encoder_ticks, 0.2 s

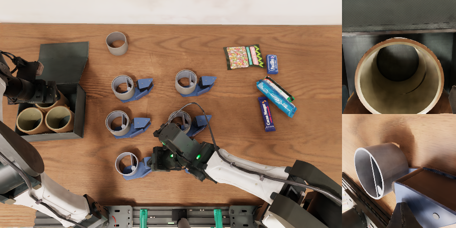R joints 54 96 42 2 -28 59, 162 97 64, -5 70 -71, 4 -71 -71, 0. L joints 31 113 91 -55 8 28, 376 452 110, 25 -1 -97, 4 -100 2, 93. Camera 77 38 777, 33 -1 -94, -1 -100 1
2665,3140,2523,2076,1731,2724,0,2396,3339,3087,1419,2143,2371,93

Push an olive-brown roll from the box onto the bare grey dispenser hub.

2665,3151,2519,2065,1736,2722,0,2392,3339,3076,1437,2141,2365,94
